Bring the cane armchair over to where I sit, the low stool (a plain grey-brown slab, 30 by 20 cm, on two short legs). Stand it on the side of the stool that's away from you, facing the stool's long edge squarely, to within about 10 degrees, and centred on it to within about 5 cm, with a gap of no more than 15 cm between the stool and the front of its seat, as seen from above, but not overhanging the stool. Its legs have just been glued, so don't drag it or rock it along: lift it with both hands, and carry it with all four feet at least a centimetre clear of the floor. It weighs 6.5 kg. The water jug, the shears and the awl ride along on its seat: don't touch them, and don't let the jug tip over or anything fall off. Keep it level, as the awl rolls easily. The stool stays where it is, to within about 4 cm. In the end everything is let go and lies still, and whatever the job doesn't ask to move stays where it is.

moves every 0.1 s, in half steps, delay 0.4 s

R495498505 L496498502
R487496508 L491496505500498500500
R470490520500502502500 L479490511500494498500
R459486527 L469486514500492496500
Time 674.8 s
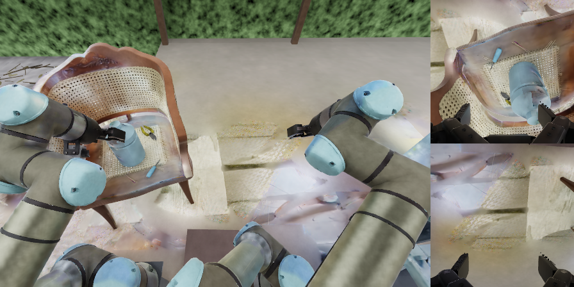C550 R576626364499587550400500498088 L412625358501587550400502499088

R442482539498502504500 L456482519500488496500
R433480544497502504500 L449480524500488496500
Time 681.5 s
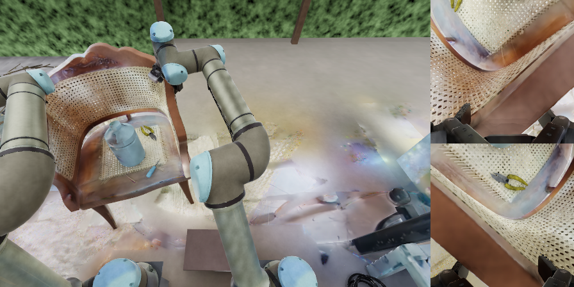C550 R444636452484591538419465547088 L314635407489591540467535412088

R500468502505504505490 L498474502506496501490
R500464502505504505490 L498468502506498501490
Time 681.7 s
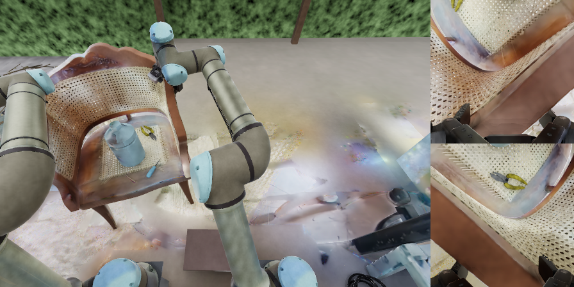C550 R444636452484591539419465547088 L314635407489591540467535412088

R500458502505504505490 L500462502506498499490
R500452500504504503490 L500456500
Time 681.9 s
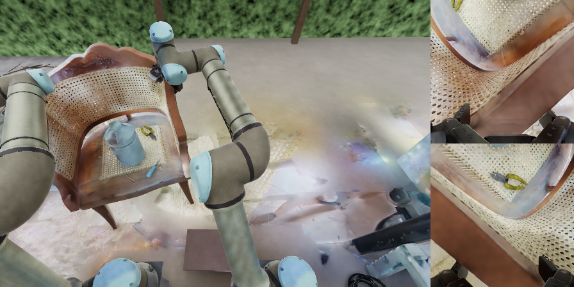C550 R443635452484591538419465548088 L314635407489591540467535412088

R500456502502504504490 L500458498
R500456502502504504490 L500460500
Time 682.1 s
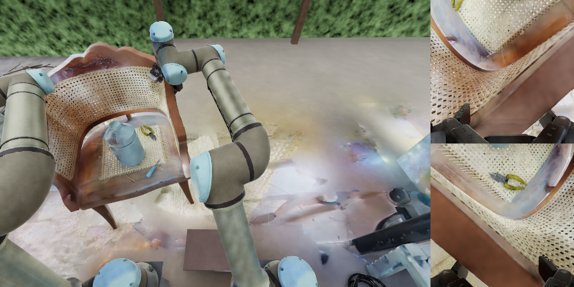C550 R443635452483591539419465547088 L314635407489591541467535412088

R500458502502504504490 L500462502
R500462502503504506490 L500462502
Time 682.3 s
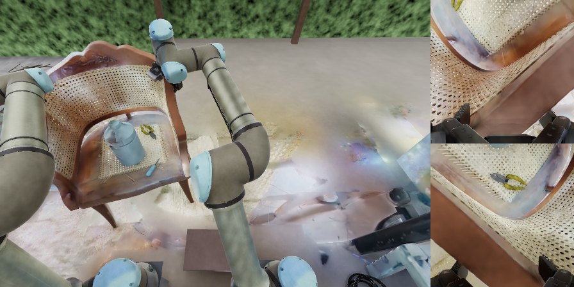C550 R444632452483591539419465547088 L314632407489590541467536413088

R500462502502504504490 L500464502
R500470502502504504490 L500472502
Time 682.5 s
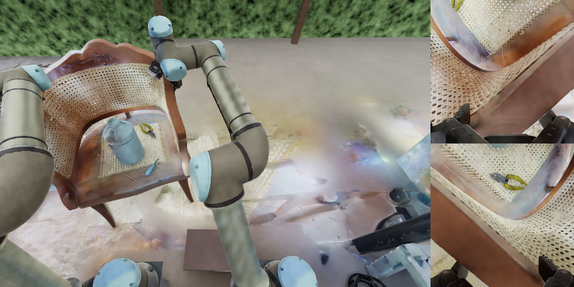C550 R443630452484591539419465547088 L314630407489591541467536413088

R500474502504504503490 L500478502
R502482502505504505490 L500482502
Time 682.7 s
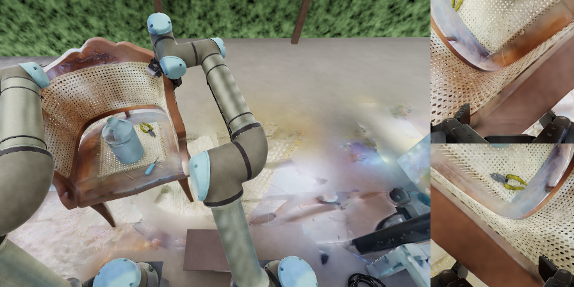C550 R443628452483591539419465547088 L314628407489591541467536413088

R502482502504504503490 L500482502
R502476500502504504490 L500482502
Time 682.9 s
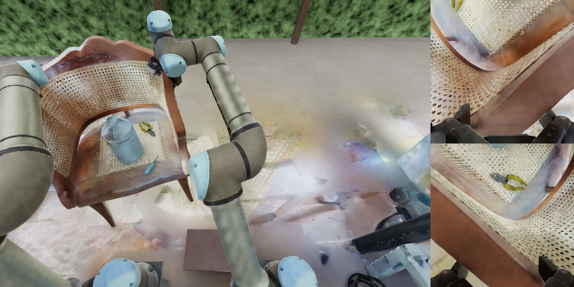C550 R443627452483591539419465547088 L314627407489591541467536413088

R502472500502504504490 L500482502
R500478500503504506490 L498482502
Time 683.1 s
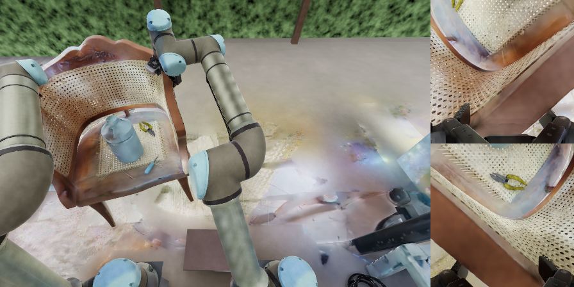C550 R443628452483591539419465547088 L314627407490591541467536413088

R500480502503504506490 L498482502
R500480502505504505490 L498482502
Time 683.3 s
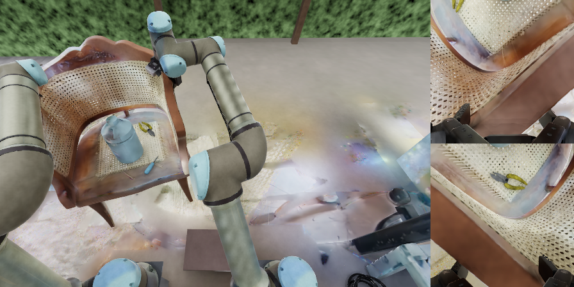C550 R444627452484591539419465547088 L314627407490591541467536413088

R502474502504504503490 L500482502
R500476502504504503490 L500482502
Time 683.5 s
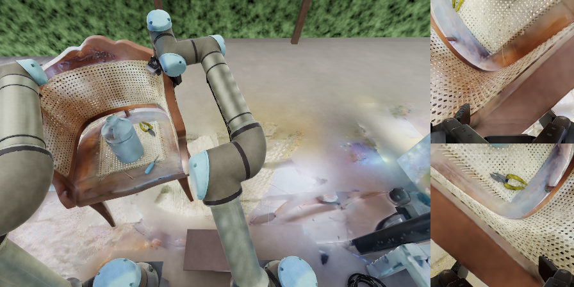C550 R443627452484591539419465547088 L314627407490591541467536413088

R502472500502504504490 L500482502
R500478500502504504490 L498482500
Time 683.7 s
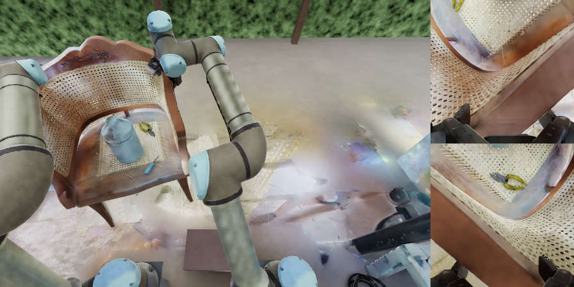C550 R443628452483591539419465547088 L314627407490591541467536413088

R500478500502504504490 L498482500
R500480502502504504490 L498482500
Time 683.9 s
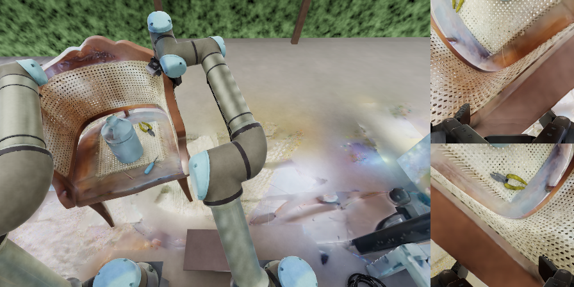C550 R443627452484591539419465547088 L314627407490591541467536413088

R500480502504504503490 L498482500
R500480502505504505490 L498482500
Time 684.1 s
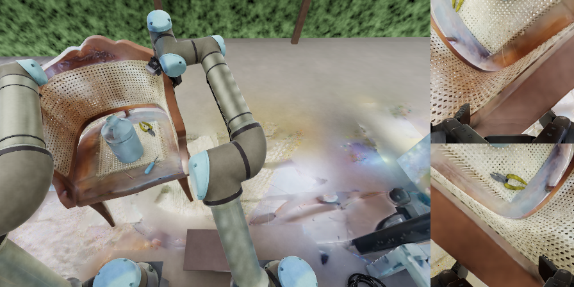C550 R444627452484591539419465547088 L314627407490591541467536413088

R500480502505504505490 L500482502
R502474500502504504490 L500482502
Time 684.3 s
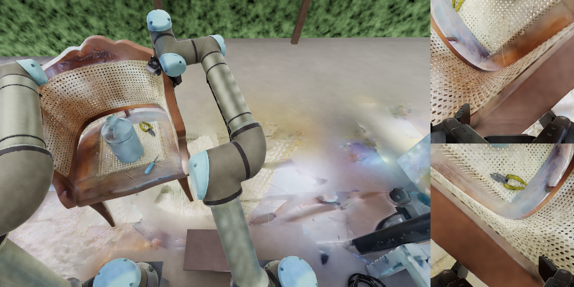C550 R443627452484591539419465547088 L314627407490591541467536413088

R502472500502504504490 L500482502
R502474500502504504490 L500482502
